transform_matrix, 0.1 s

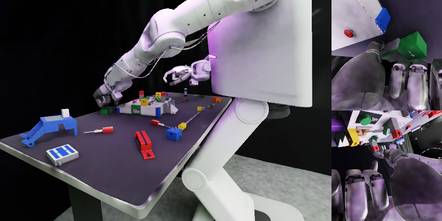R 424 -81 144, 33 70 -63, -94 18 -29, 25, tips -38 -78 198, -35 -109 197, -18 -75 99, 1 -78 90, 19 -87 80. L 660 152 12, 11 -23 -97, 89 45 0, 52, tips -49 67 200, -48 128 200, -17 75 101, 3 76 93, 21 82 84. Camera -30 775 243, 47 -85 -26, -88 -48 0
right matrix: 0.086 -0.940 0.330 0.424 -0.690 0.183 0.701 -0.081 -0.719 -0.288 -0.633 0.144; gripper: 0.025; thumb: -0.038 -0.078 0.198; index: -0.035 -0.109 0.197; middle: -0.018 -0.075 0.099; ring: 0.001 -0.078 0.090; little: 0.019 -0.087 0.080
left matrix: -0.437 0.893 0.112 0.660 0.862 0.451 -0.230 0.152 -0.256 -0.004 -0.967 0.012; gripper: 0.052; thumb: -0.049 0.067 0.200; index: -0.048 0.128 0.200; middle: -0.017 0.075 0.101; ring: 0.003 0.076 0.093; little: 0.021 0.082 0.084

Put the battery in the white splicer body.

right gripper: 0.027; index: -0.035 -0.109 0.196
left matrix: -0.432 0.894 0.122 0.657 0.857 0.448 -0.254 0.154 -0.281 -0.005 -0.960 0.012; gripper: 0.054; thumb: -0.049 0.067 0.199; index: -0.047 0.127 0.200
